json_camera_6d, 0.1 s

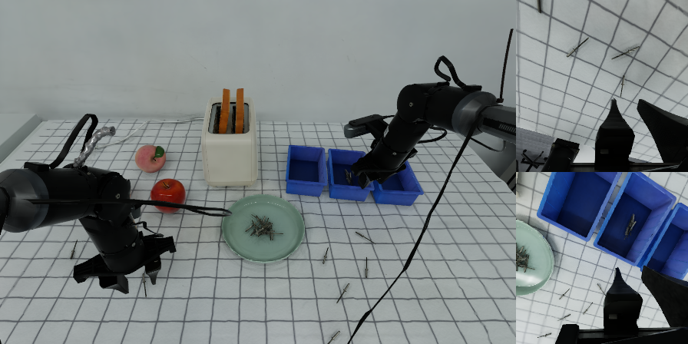R 251 16 613, -5 58 81, 93 -28 25, 37. L -207 189 479, -3 76 65, 92 -24 32, 38. Camera 513, 2 -74 -67
{"right": {"position": [0.251, 0.016, 0.613], "rotation": [-0.371, -0.767, 0.524, 0.928, -0.277, 0.251], "gripper": 0.037}, "left": {"position": [-0.207, 0.189, 0.479], "rotation": [-0.397, -0.603, 0.692, 0.917, -0.238, 0.319], "gripper": 0.038}}

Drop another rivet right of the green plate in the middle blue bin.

{"right": {"position": [0.256, 0.079, 0.572], "rotation": [-0.601, -0.591, 0.539, 0.799, -0.416, 0.435], "gripper": 0.037}, "left": {"position": [-0.207, 0.188, 0.479], "rotation": [-0.396, -0.603, 0.693, 0.918, -0.239, 0.317], "gripper": 0.038}}
